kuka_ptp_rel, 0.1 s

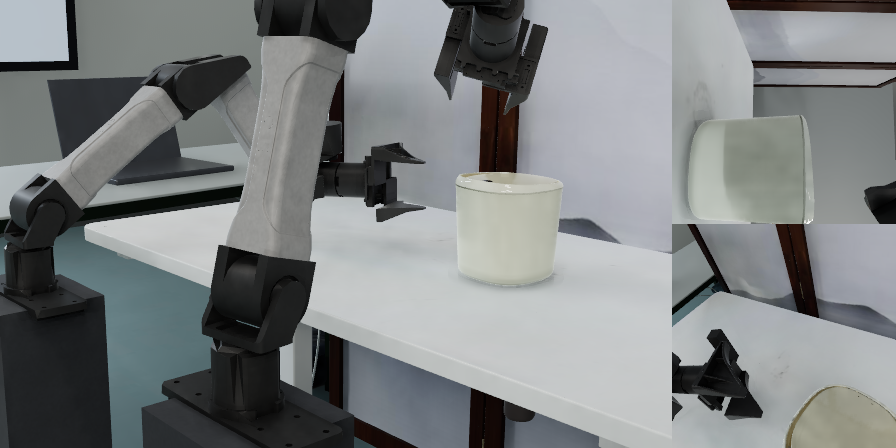R joints 7 106 100 -25 -32 -2, 490 -97 253, 66 62 -43, 58 -78 -24, 72. L joints -3 143 89 60 61 -96, 530 52 114, 43 -90 4, 1 5 100, 67. Camera -436 -885 336, 64 74 -21, 76 -65 0

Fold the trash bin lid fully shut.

R: PTP_REL {A1 0.00, A2 -0.07, A3 0.01, A4 -0.05, A5 0.01, A6 0.01}
R: GRIP(74.0)
L: GRIP(68.0)
